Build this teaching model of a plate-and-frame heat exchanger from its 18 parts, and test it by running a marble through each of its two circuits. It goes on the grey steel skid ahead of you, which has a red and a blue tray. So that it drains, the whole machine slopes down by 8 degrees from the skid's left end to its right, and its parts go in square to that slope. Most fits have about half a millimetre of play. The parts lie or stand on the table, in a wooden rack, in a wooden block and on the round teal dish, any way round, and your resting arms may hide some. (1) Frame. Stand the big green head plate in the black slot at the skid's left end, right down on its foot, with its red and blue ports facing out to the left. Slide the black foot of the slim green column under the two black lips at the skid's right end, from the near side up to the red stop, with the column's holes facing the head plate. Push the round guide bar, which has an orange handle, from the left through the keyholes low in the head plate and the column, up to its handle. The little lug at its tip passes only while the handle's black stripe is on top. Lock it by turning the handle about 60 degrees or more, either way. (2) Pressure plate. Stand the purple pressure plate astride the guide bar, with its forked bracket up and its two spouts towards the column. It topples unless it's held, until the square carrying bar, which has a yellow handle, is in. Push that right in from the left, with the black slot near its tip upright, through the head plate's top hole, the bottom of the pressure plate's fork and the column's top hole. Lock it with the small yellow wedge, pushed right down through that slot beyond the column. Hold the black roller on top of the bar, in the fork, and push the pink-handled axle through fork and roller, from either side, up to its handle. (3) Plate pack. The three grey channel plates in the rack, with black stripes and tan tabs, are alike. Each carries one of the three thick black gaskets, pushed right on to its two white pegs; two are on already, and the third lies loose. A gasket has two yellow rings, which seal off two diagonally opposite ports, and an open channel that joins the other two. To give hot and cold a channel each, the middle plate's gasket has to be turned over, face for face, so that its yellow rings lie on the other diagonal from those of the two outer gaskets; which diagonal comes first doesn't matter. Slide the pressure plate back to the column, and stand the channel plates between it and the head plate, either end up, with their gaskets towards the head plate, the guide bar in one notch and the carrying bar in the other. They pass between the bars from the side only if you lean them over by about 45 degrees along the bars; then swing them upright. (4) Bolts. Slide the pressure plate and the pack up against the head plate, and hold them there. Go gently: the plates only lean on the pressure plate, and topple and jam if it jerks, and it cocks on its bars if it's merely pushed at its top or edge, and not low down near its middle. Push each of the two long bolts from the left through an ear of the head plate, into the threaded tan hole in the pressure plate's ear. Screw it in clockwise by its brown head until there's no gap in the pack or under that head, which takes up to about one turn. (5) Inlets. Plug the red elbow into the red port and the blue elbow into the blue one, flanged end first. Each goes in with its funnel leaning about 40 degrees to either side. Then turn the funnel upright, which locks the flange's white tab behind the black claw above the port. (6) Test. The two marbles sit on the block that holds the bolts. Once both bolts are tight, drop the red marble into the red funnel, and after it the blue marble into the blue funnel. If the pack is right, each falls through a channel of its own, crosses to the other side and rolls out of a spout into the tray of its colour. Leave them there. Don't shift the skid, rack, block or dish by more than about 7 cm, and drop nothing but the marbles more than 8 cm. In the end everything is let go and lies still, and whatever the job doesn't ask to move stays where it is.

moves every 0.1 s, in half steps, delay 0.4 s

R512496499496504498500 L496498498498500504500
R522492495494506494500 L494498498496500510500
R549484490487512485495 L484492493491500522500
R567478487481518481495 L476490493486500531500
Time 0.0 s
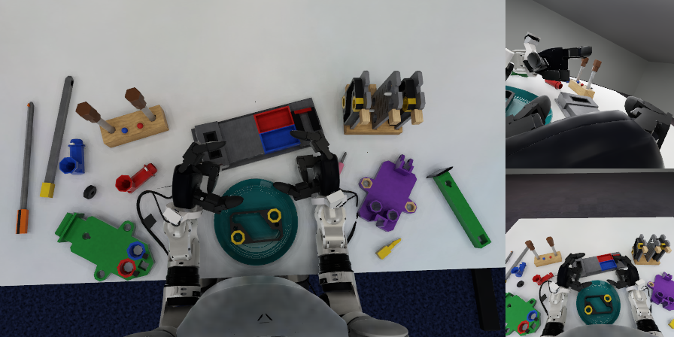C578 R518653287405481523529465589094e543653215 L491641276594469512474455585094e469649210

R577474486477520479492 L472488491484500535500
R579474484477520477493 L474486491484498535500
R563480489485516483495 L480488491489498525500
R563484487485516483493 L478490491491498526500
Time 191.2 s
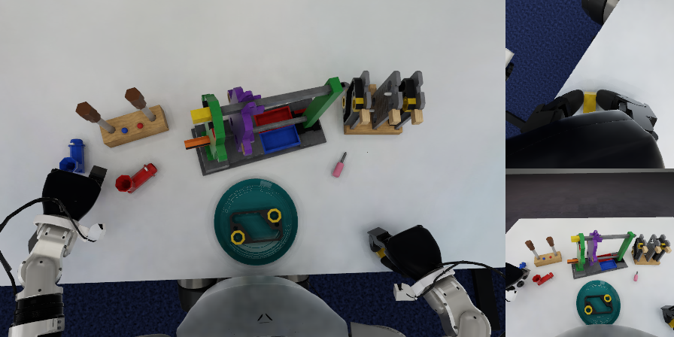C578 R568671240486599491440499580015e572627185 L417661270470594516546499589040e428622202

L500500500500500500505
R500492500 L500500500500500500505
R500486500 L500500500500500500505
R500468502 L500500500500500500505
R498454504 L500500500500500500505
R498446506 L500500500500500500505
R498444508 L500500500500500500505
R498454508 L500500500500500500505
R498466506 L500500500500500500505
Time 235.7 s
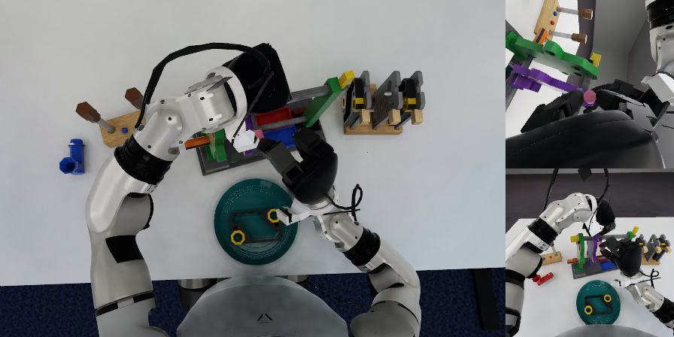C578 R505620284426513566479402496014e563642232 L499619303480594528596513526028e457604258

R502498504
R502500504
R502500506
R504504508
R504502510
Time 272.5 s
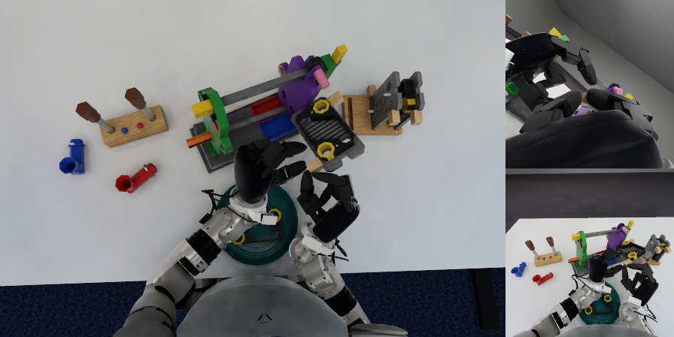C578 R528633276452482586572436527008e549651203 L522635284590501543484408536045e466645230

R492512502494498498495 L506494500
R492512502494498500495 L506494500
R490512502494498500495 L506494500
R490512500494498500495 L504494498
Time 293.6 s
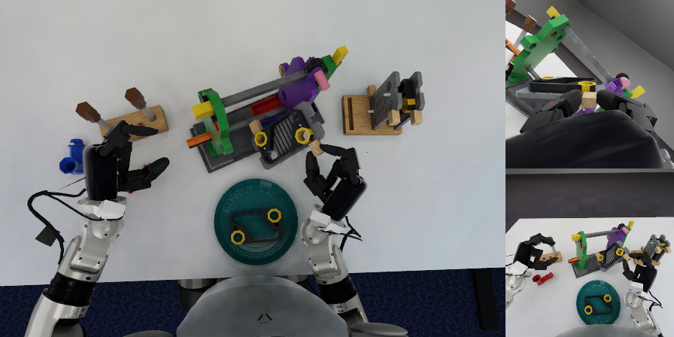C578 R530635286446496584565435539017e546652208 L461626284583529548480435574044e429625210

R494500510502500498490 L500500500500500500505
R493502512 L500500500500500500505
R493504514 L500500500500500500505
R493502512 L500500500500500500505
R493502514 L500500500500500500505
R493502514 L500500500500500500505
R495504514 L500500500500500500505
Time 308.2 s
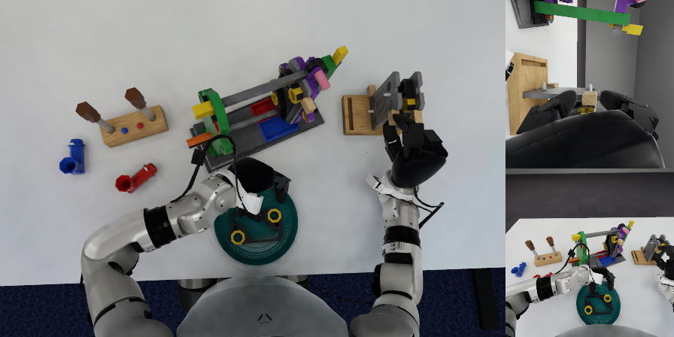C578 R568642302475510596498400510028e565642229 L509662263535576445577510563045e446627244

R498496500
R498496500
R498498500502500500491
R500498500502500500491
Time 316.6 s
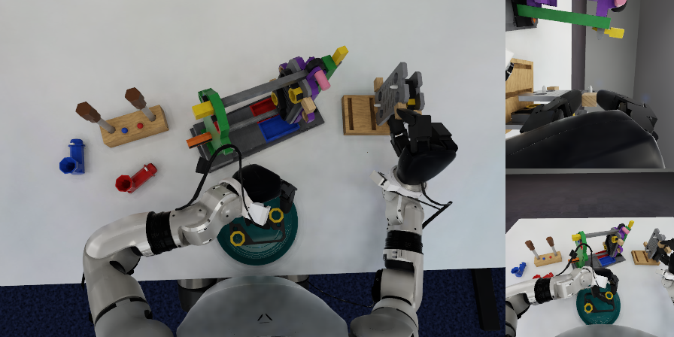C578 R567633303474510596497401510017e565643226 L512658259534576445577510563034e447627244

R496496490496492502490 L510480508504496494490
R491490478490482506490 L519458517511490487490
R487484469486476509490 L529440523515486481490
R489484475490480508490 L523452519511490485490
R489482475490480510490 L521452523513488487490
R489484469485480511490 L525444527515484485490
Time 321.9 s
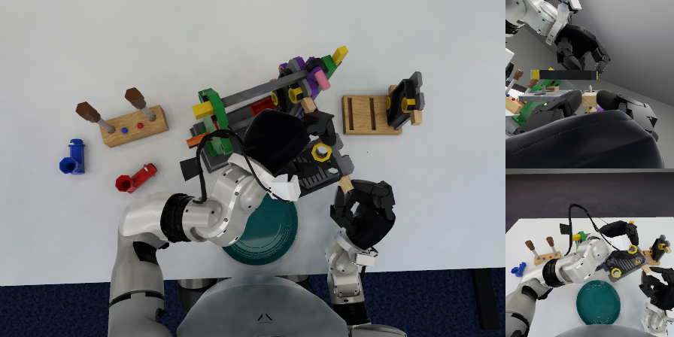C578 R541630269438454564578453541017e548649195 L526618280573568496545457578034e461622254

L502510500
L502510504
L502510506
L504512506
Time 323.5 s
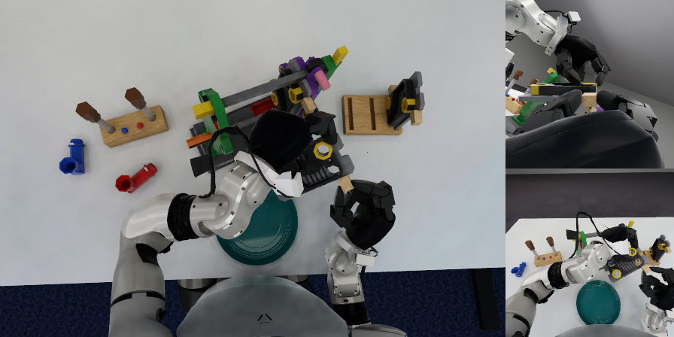C578 R541630269438454564578453541017e548649195 L528623282573568496546456577034e461624253

L500500500500500500512
L500500500500500500509
L500498500500500500507
L500500500500500500506
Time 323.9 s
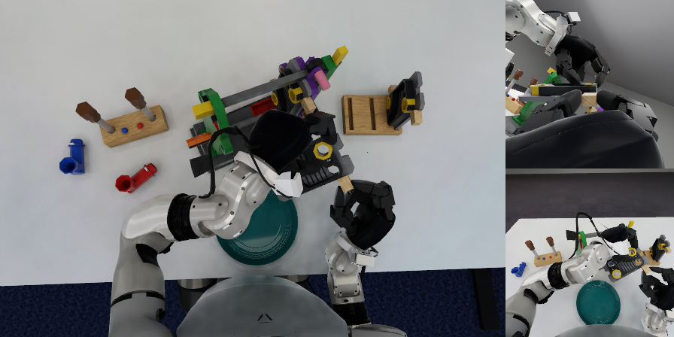C578 R541630269438454564578453541017e548649195 L528623282573568496545456577036e461624253

L500500500500500500506
L500498500500500500505
L500500500500500500505
L500500500500500500505
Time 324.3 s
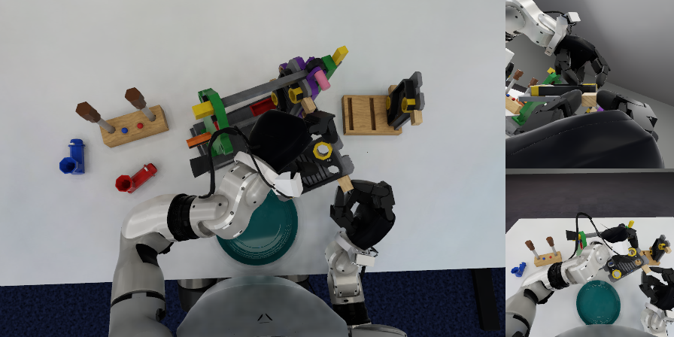C578 R541630269438454564578453541017e548649195 L528623282573568496545456577041e461624252

L500500500500500500505
L500500500500500500505
L494494500500500500505
L488490501500500500505
L476478501500500500505
L468468500500500500505
L454458500500498496505
L444452499500496490505
L434452501503492484506
L430458501503488480506
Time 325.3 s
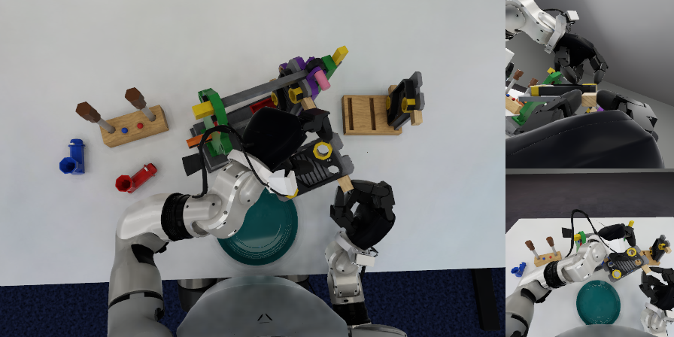C578 R541630269438454564578453541017e548649195 L524620283573569497545456577041e458623252

L440464501505490482506
L438472499505488482506
L430478501505486482505
L432484499505486482505
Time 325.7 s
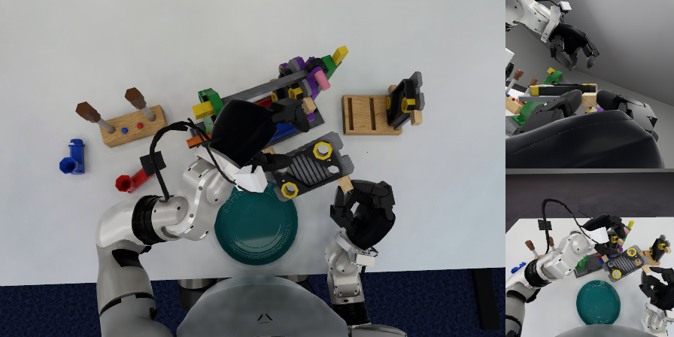C578 R541630269438454564578453541017e548649195 L514613283576565501539452579041e451622250

L432488499507486482506
L428498498507484482506
L432500501507484484505
L434506499509484484506
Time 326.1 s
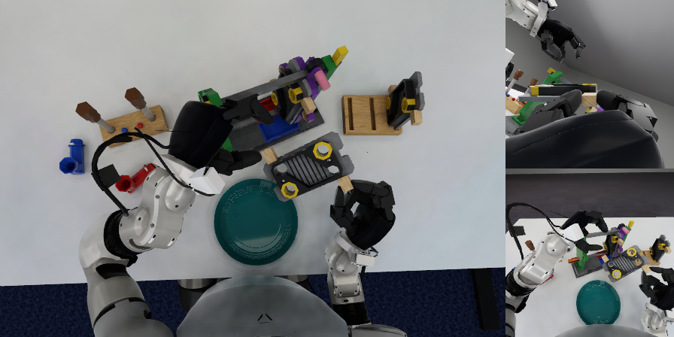C578 R541630269438454564578453541017e548649195 L500609284583555512524447581042e444626242

L432514499509484486506
L436520501509484486505
L436524503509484488505
L436532503509482488505
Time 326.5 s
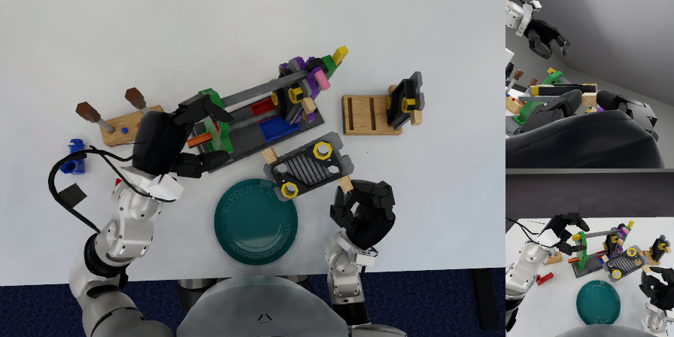C578 R541630269438454564578453541017e548649195 L489611284586547521511444582043e439630233

L440534501508484490505
L450530500508486492505
L460526500508490494505
L468524498506492494505
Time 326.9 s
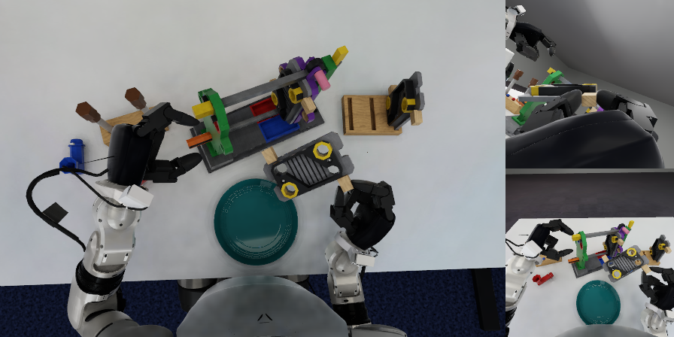C578 R541630269438454564578453541017e548649195 L477616284586540532497441580043e438635221

L474522499504494494505
L480520499502494496505
L484516497502496496505
L488514497502498496505
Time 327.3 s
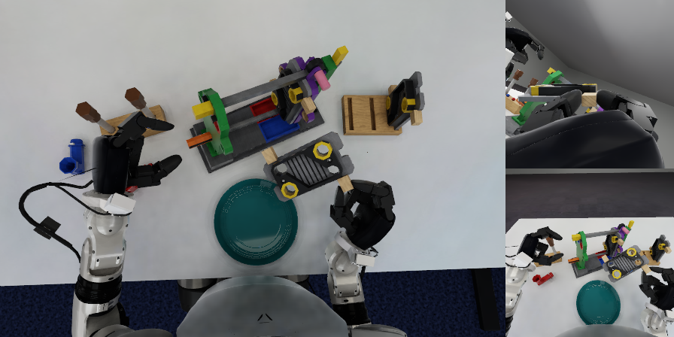C578 R541630269438454564578453541017e548649195 L468621285584534541488437577043e439637213

L488514497500498496505
L488514497500498498505
L488516495500496498505
L490512496500498498505
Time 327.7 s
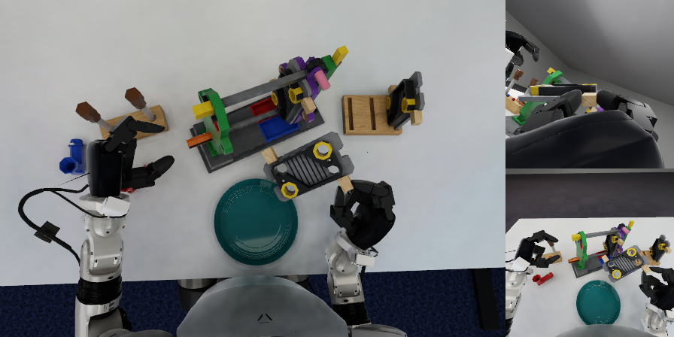C578 R541630269438454564578453541017e548649195 L464624285583532545484436575043e440638211

L496508496500498496505
L498506498500500498505
L500504496498500498505
L500506496498502498505
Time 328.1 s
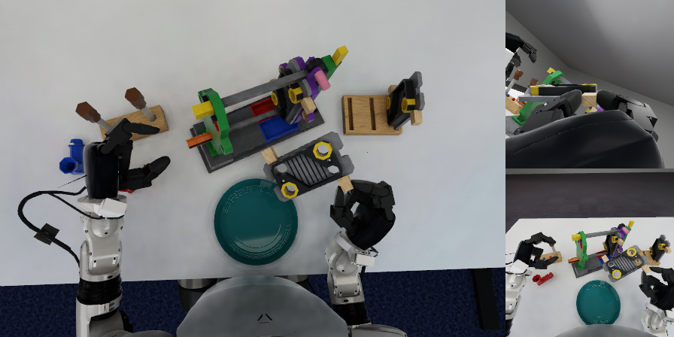C578 R541630269438454564578453541017e548649195 L462626285583531547482435574043e440639210

L502504496498502498505
L502504496498502498505
L502504496498500500505
L502502498498502500505
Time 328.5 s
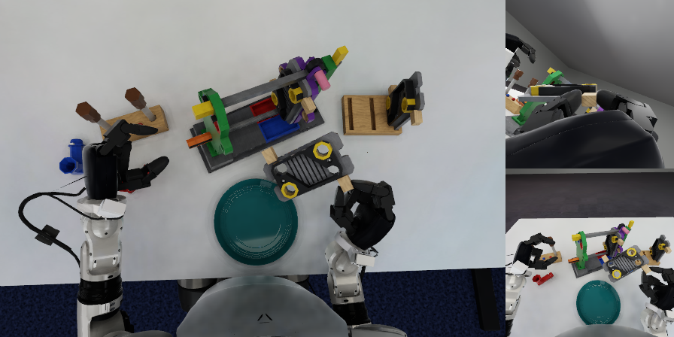C578 R541630269438454564578453541017e548649195 L461626285582530548481435573044e441639209

L502500498500502500505
L502500500500502498505
L502500500500500500505
L502500500500500500505
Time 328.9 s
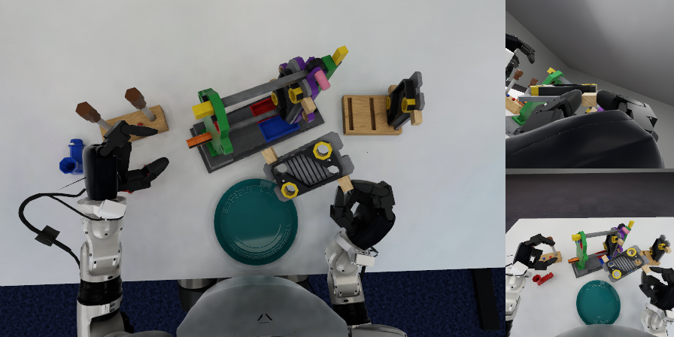C578 R541630269438454564578453541017e548649195 L461627284582531548481435574044e441639209

L500500500500500500505
L500500500500500500505
L500500500500500500505
L500498500500500500505
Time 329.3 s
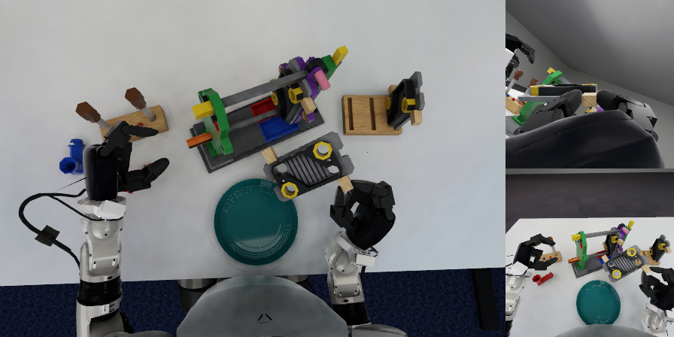C578 R541630269438454564578453541017e548649195 L461627284583530547481436574044e441639209

L500500500500500500505
L500500500500500500505
L500498500500500500505
L500500500500500500505
L500500500500500500505
L500500500500500500505
L500500500500500500505
R496502504498498498490e506500502 L500500500500500500505
R483506515492498496490e514500509 L500500500500500500505
R467512526484500491490e525502519 L500500500500500500505
R452516530479504483490e533500526 L500500500500500500505
R447520527479508475490e536498532 L500500500500500500505
R449522520481512469490e536496534 L500500500500500500505
R459520510488516467490e534494532 L500500500500500500505
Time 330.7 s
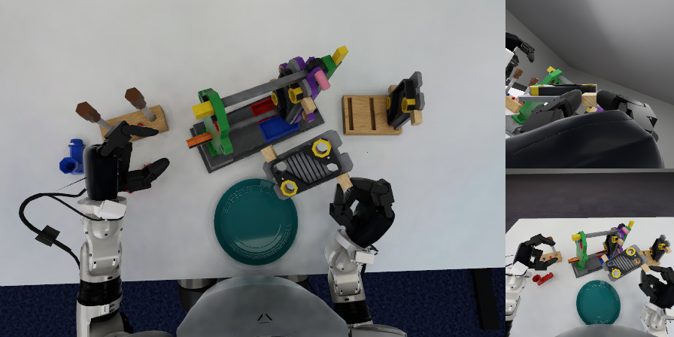C578 R539630272437458566577453543017e550649197 L461627284583530547481436574044e441639209

R472514501493516470490e527494525 L500500500500500500505
R484508497497512478490e517496515 L500500500500500500505
R492504498499506486490e508498506 L500500500500500500505
R498502498500504494490 L500500500500500500505
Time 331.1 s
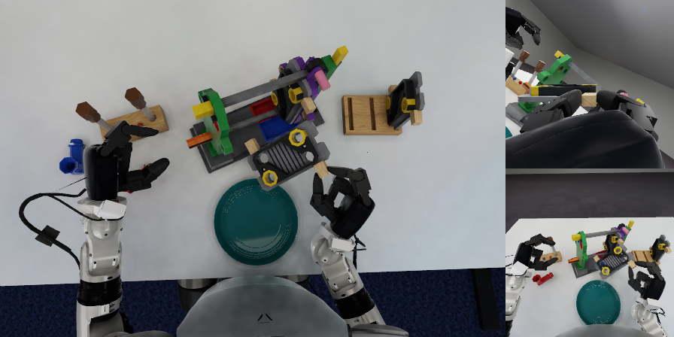C578 R530633276436476573571445544017e556649203 L461627284583530547481436574044e441639209

L500500500500500500505
L500500500500500500505
L500500500500500500505
L500500500500500500505
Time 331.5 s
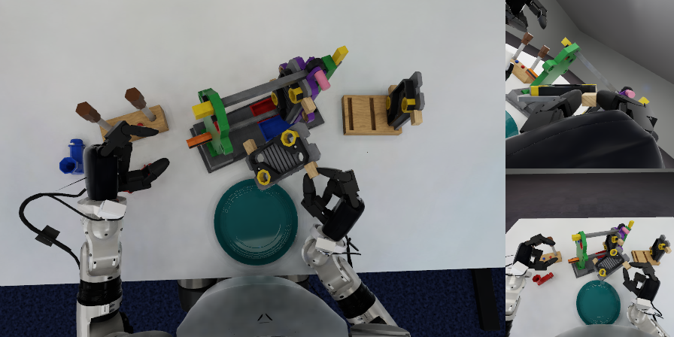C578 R528634276437483576568440542017e559648205 L461627284583530547481436574044e441639209

L500500500500500500505
L500500500500500500505
R500500504 L500500500500500500505
R498500506 L500500500500500500505
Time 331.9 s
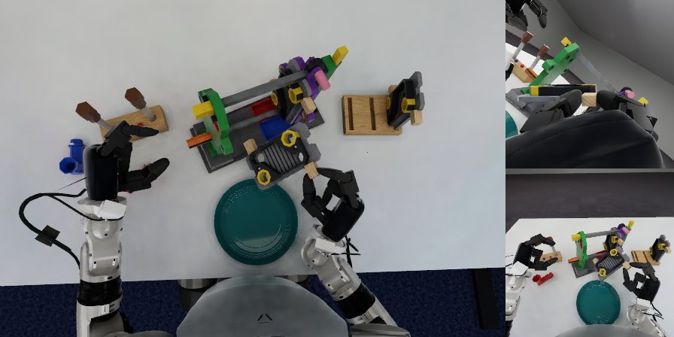C578 R528634276438482576568439541017e559648205 L461627284583530547481436574044e441639209

R495500512 L500500500500500500505
R495502516 L500500500500500500505
R493504516 L500500500500500500505
R493504516 L500500500500500500505
R493504516 L500500500500500500505
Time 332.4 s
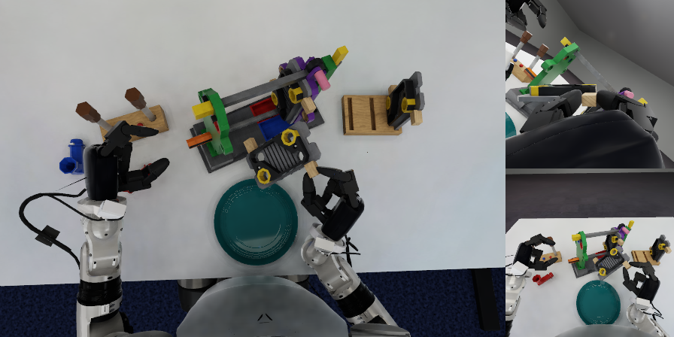C578 R528634276438482576568439541017e558649206 L461627284583530547481436574044e441639209

R493504518 L500500500500500500505
R495504512 L500500500500500500505
R495504512 L500500500500500500505
R495502514498498502490 L500500500500500500505
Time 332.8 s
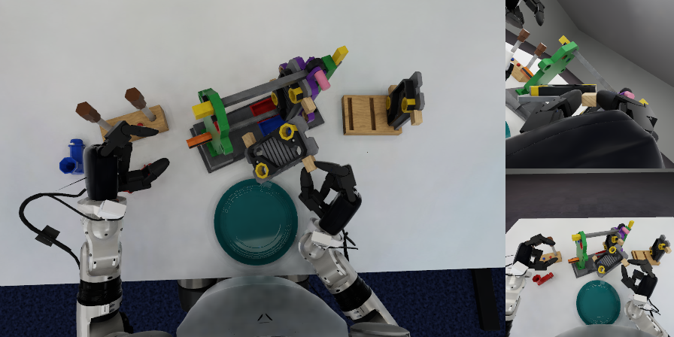C578 R527634279438482577568438540017e557649208 L461627284583530547481436574044e441639209

R493502518 L500500500500500500505
R495504514 L500500500500500500505
R497504514 L500500500500500500505
R495502516 L500500500500500500505
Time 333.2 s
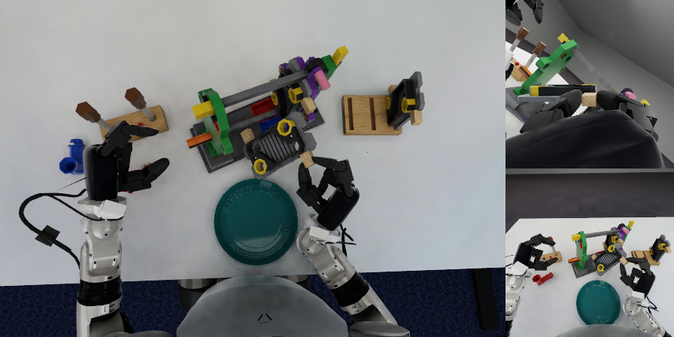C578 R526634281438482577567438540017e556650210 L461627284583530547481436574044e441639209

R495502518 L500500500500500500505
R495502518 L500500500500500500505
R495502518 L500500500500500500505
R495502516 L500500500500500500505
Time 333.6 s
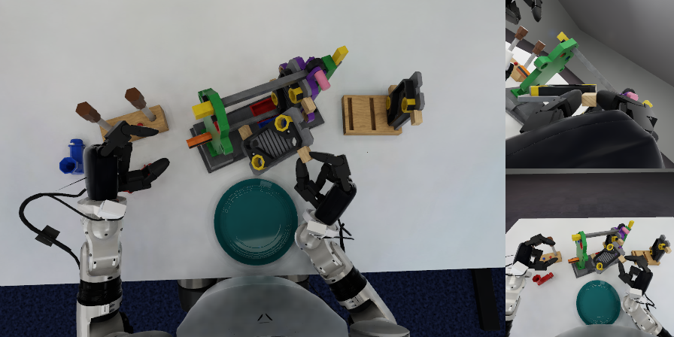C578 R525634283438482576567438541017e555650213 L461627284583530547481436574044e441639209

R495502516 L500500500500500500505
R495502516 L500500500500500500505
R495500516 L500500500500500500505
R495502516 L500500500500500500505
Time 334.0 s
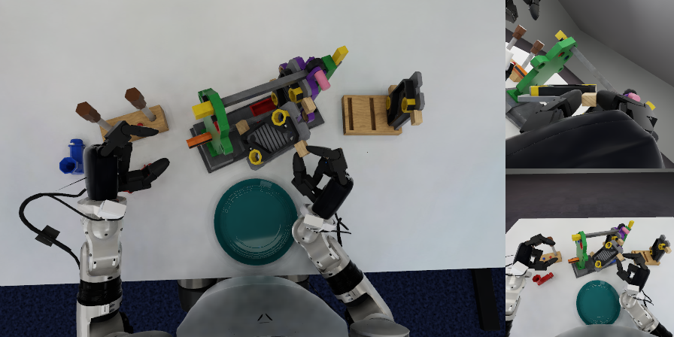C578 R524634285438483576567438541017e554651215 L461627284583530547481436574044e441639209

R495500518 L500500500500500500505
R497500516 L500500500500500500505
R497500516 L500500500500500500505
R495500518 L500500500500500500505
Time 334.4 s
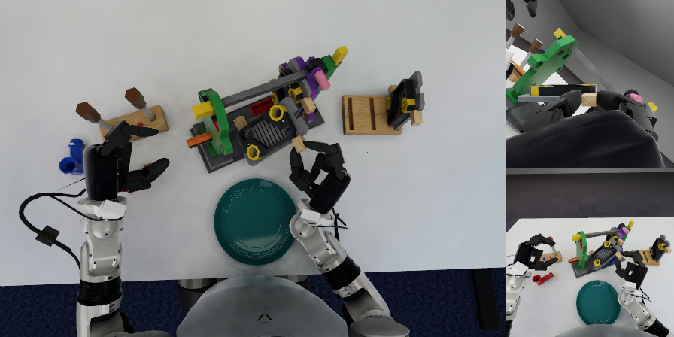C578 R523634288438483576567438541017e553651217 L461627284583530547481436574044e441639209

R495500518 L500500500500500500505
R495500518 L500500500500500500505
R495500518 L500500500500500500505
R495498516 L500500500500500500505
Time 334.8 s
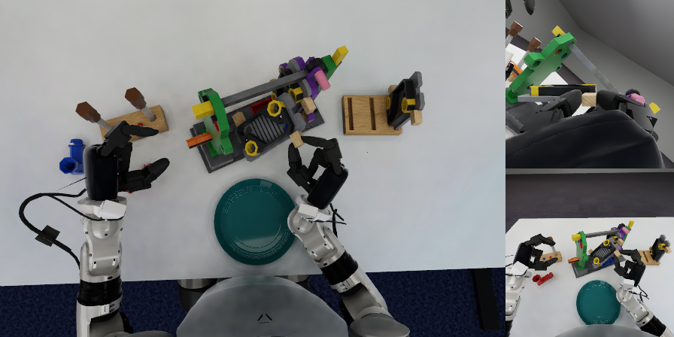C578 R522634290438483576567438541017e552651219 L461627284583530547481436574044e441639209

R495500516 L500500500500500500505
R493498516 L500500500500500500505
R493496516 L500500500500500500505
R495496516 L500500500500500500505
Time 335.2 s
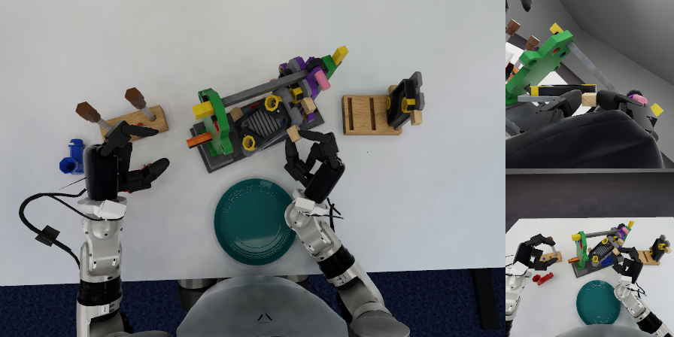C578 R520634293438483576567438541017e551651222 L461627284583530547481436574044e441639209

R495498518500498504490 L500500500500500500505
R495498516 L500500500500500500505
R493498516 L500500500500500500505
R493496518 L500500500500500500505
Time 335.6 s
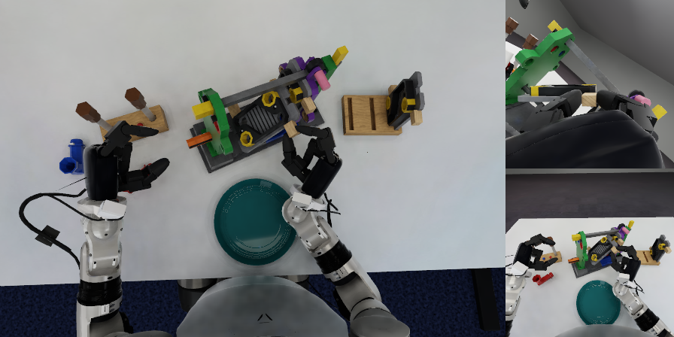C578 R519634295438483576567438541017e550651223 L461627284583530547481436574044e441639209

R493496516
R495496516
R495496518
R495494516
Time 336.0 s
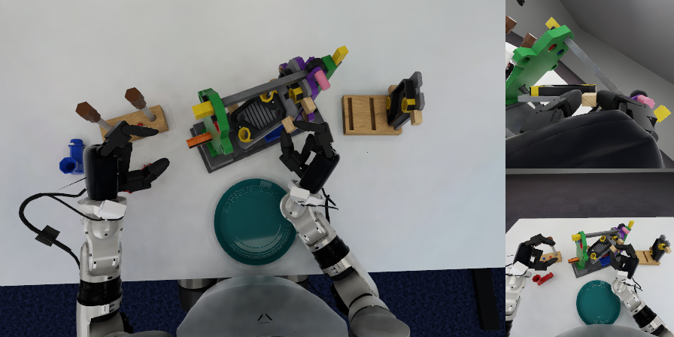C578 R518635297437483576567438542017e548650226 L461627284583530547481436574044e441639209

R495496512
R498496510
R498494508
R500494506
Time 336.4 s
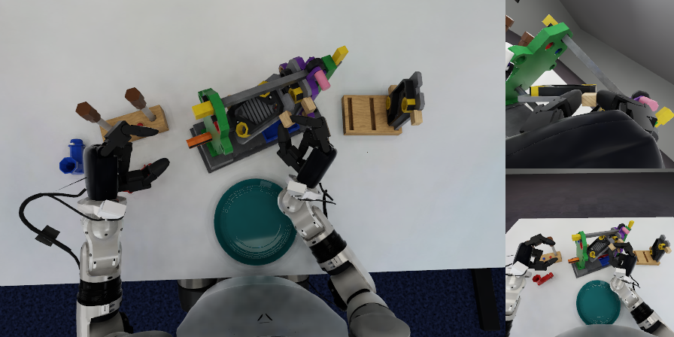C578 R517635300437483576567438542017e547650228 L461627284583530547481436574044e441639209

R500494504
R500494504
R500494504
R500494502
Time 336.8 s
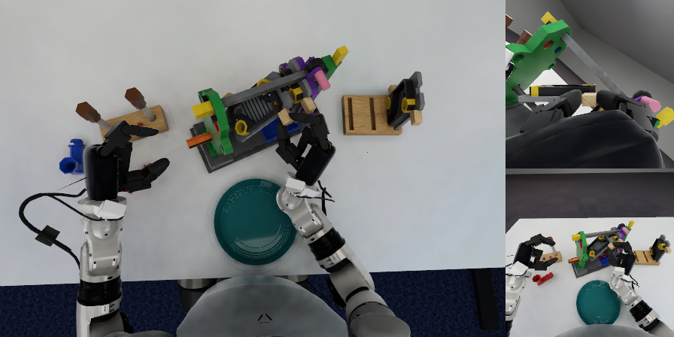C578 R517635300437484576567439542017e547650229 L461627284583530547481436574044e441639209

R500498502
hold
hold
hold
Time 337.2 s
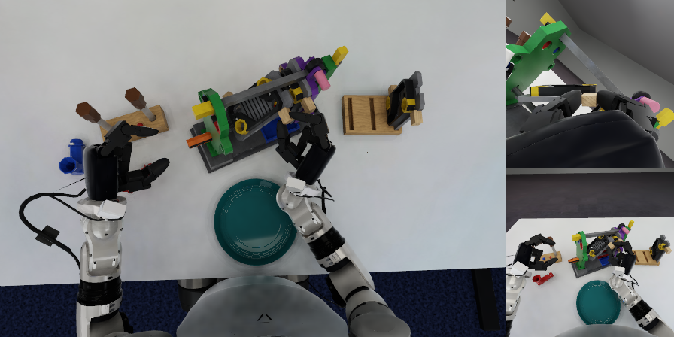C578 R517634301437483576567439542017e547650229 L461627284583530547481436574044e441639209

hold
hold
R500500500502498498490
R502498502506498494490
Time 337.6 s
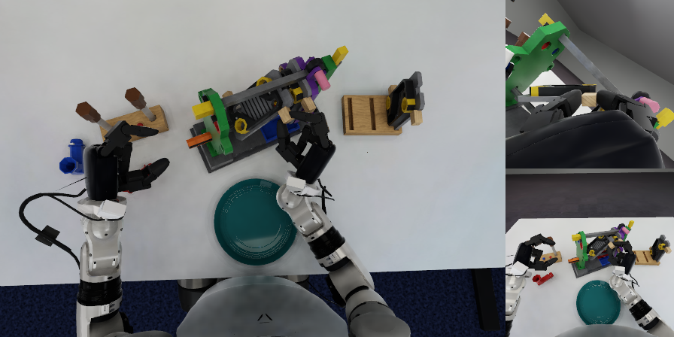C578 R517634301437482576568439542017e547650229 L461627284583530547481436574044e441639209

R504498502509498488490
R508496502511500479490
R508496500511500473490
R504496500513500471490
R502496500514500469490
R504496502514500469490
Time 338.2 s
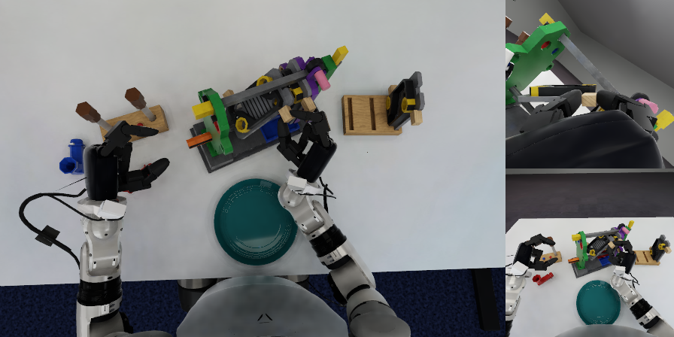C578 R518634301436483575564435540017e548649230 L461627284583530547481436574044e441639209

R506496502514502469490
R504496502516500469490
R504496500516500469490
R506496500515500471490
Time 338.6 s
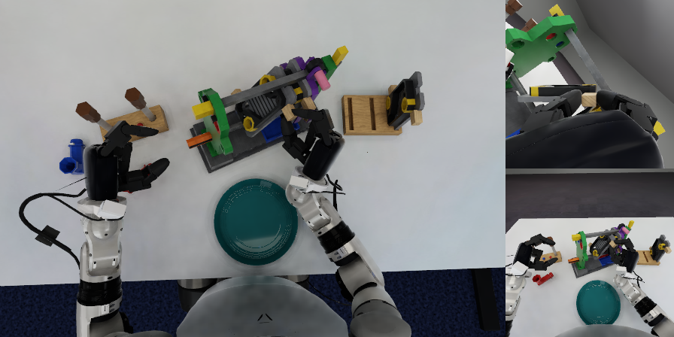C578 R519633302433488574552422534017e551648232 L461627284583530547481436574044e441639209

R506498502515502471490
R508498502515502471490
R510500502514502469490
R510500504513502471490
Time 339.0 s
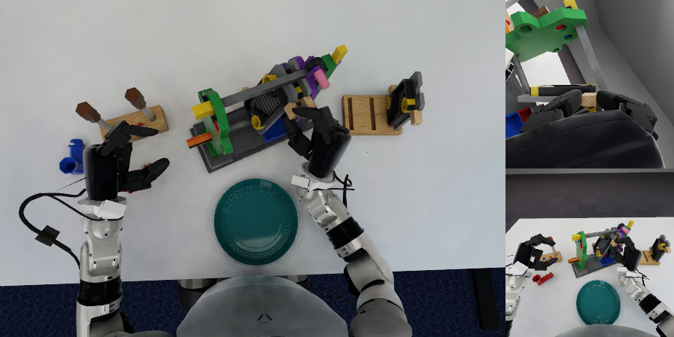C578 R519632302432494573539412529017e554646233 L461627284583530547481436574044e441639209

R510500504513502473490
R508500502511502479490
R508500502509502484490
R508500502504502490490
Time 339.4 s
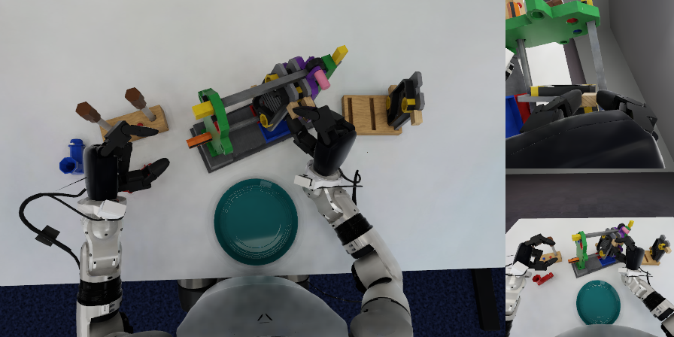C578 R520632302431500572523405521017e557644235 L461627284583530547481436574044e441639209

R508498502502502494490
R506498502
R506498502
R506498502
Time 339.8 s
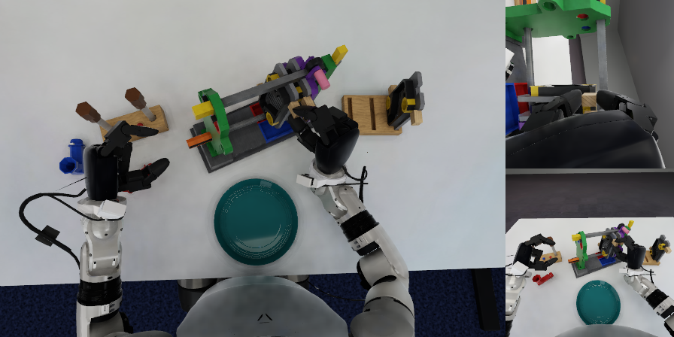C578 R520632302431503572513402516017e559643236 L461627284583530547481436574044e441639209

R504498502
R504498502
R504498502
hold
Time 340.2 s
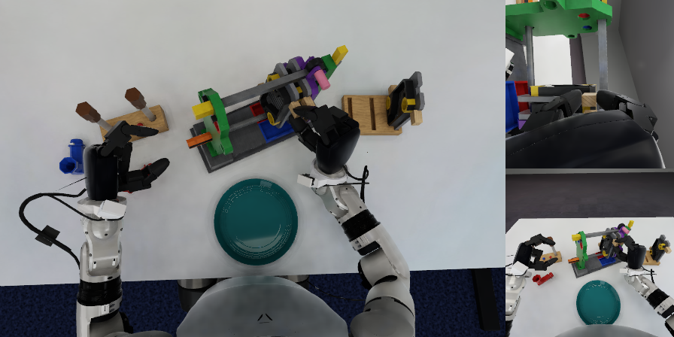C578 R521632303431504572511402516017e559642236 L461627284583530547481436574044e441639209

hold
hold
hold
R500500500502500502521
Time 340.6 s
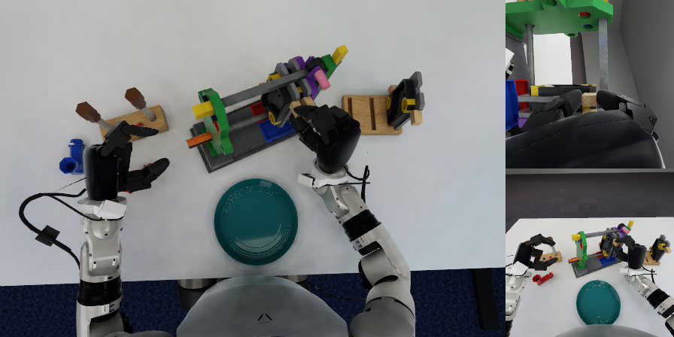C578 R521632303431504573510402516017e559642236 L461627284583530547481436574044e441639209

R500500500500500500521
R500500500500500500516
R498502498500500500510
R498502498500500500508
R498502498500500500507
R500502500500500500506
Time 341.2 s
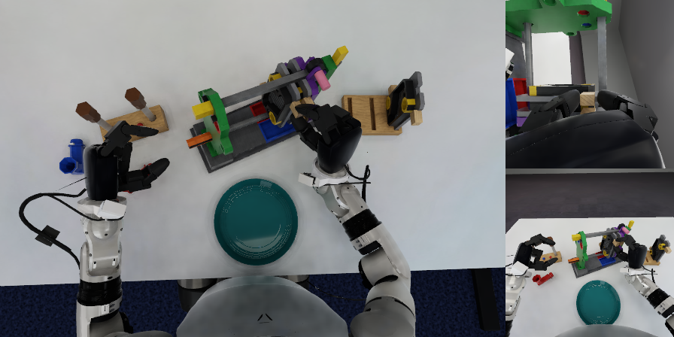C578 R521632303432504573511402515023e559642236 L461627284583530547481436574044e441639209

R500502500500500500505
R500502500500500500505
R498502500500500500505
R498502500500500500505
